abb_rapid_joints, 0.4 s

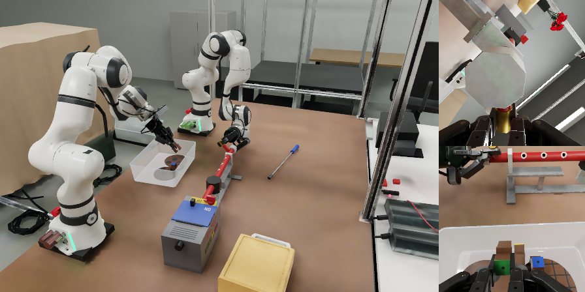R joints 91 30 11 -107 -55 114 131, 37 77 136, 70 4 -71, 7 -100 1, 22. L joints -25 29 1 -149 -111 84 41, 289 120 171, -6 -99 12, 73 4 68, 21. Camera 767 -1175 890, -31 83 -47, 94 35 0
T_ROB_R: MoveAbsJ [91.1,29.8,11.4,-107.0,-54.9,113.9,131.1], vmax, fine, tool0;
T_ROB_R: g_MoveTo 22.3;
T_ROB_L: MoveAbsJ [-25.4,29.1,1.0,-148.8,-110.8,84.0,41.4], vmax, fine, tool0;
T_ROB_L: g_MoveTo 21.3;

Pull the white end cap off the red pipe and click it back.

T_ROB_R: MoveAbsJ [89.8,28.1,11.3,-109.2,-56.7,116.8,128.4], vmax, fine, tool0;
T_ROB_R: g_MoveTo 55.5;
T_ROB_L: MoveAbsJ [-27.3,30.7,2.3,-147.8,-109.5,85.2,58.9], vmax, fine, tool0;
T_ROB_L: g_MoveTo 36.3;
